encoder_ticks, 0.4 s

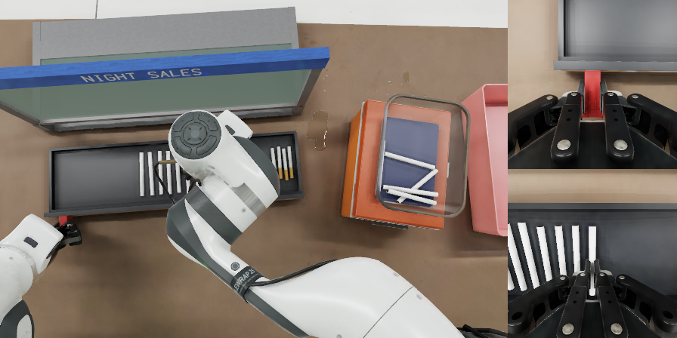R joints 34 45 9 -70 -7 115 41, 569 85 34, 0 0 -100, 8 -100 0, 7. L joints 0 -14 -6 -163 2 169 -10, 449 401 44, 34 3 -94, 9 -100 0, 18. Camera 446 18 877, 15 -2 -99, 0 -100 2
2435,2562,2146,1251,1968,3360,2511,7,2047,1886,1981,199,2072,3969,1931,18

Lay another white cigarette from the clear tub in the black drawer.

2434,2562,2147,1251,1968,3360,2511,22,2047,1886,1981,199,2072,3969,1931,0
